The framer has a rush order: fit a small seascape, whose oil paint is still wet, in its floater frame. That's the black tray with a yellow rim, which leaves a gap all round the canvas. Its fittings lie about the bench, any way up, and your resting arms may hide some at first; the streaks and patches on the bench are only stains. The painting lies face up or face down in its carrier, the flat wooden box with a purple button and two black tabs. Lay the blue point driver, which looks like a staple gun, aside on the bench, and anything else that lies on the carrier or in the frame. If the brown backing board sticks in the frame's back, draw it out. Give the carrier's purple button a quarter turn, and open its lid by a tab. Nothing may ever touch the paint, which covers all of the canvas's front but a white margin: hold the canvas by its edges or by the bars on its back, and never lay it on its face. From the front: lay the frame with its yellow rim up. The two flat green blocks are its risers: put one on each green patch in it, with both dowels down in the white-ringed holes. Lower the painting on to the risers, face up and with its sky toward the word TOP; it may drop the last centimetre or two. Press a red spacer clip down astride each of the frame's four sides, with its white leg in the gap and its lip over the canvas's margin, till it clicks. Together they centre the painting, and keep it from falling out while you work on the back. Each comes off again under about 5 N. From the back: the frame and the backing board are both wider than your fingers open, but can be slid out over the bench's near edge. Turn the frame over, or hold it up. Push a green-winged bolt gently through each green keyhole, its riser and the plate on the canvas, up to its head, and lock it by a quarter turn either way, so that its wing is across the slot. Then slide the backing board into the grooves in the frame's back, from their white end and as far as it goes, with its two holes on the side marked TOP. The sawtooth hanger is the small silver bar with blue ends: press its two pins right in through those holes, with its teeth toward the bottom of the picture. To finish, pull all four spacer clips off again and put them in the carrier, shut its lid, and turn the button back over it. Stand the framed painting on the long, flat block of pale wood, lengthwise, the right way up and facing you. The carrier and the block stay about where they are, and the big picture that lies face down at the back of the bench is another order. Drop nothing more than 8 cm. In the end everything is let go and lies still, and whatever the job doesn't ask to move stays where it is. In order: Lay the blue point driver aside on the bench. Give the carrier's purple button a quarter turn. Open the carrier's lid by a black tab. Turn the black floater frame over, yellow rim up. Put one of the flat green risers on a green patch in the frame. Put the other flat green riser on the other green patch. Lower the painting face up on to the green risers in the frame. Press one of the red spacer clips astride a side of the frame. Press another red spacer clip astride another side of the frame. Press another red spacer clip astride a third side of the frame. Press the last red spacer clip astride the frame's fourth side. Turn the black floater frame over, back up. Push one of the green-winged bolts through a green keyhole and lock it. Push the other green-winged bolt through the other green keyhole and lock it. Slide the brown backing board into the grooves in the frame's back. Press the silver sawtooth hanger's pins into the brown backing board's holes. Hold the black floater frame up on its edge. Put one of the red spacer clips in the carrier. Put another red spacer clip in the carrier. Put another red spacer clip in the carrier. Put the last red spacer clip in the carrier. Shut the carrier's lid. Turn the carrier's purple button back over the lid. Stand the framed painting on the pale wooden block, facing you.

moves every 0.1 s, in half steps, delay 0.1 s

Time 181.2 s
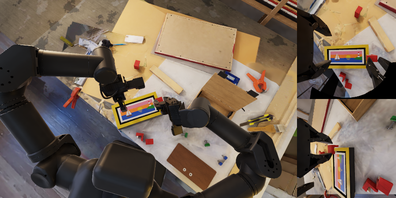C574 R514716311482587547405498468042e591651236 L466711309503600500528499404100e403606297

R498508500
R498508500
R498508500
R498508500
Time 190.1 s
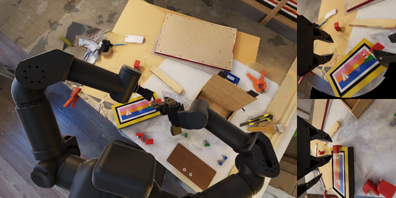C574 R514718312481586548405497468056e591653236 L471717332488595530454522414051e422606300

L504512534511534513500
L504512536511536513500
L502512534511534515500
L502512536513534515500
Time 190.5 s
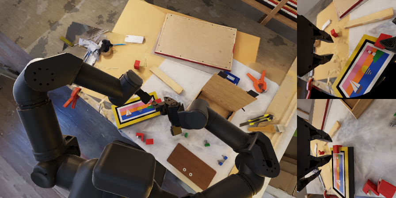C574 R514718312481586548405497468056e591653236 L473719341490590542432524431051e426604299

L504512536511534515500
L502512536511534515500e510504503
L502510538513534515500e506508504
L500518530509532515500
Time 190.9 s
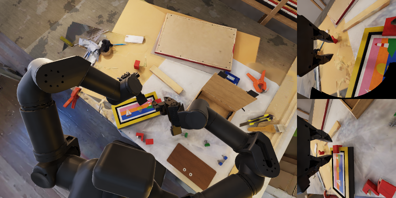C574 R514718312481586548405497468056e591653236 L476721350494584554412522457051e430603298

L502516532511534515500
L504512538513534513500
L504512538511534513500e502512508
L504512540511534515500e493516512
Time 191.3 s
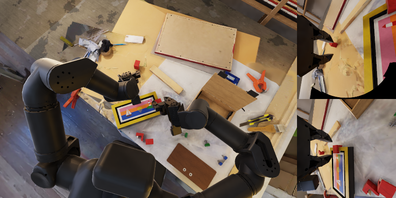C574 R514718312481586548405497468056e591653236 L478723356501579561403516480051e433604298

L500516538511532515500
L500514534511530513500
L500510528509524511500e495514510
L499510522508520508500e481518513
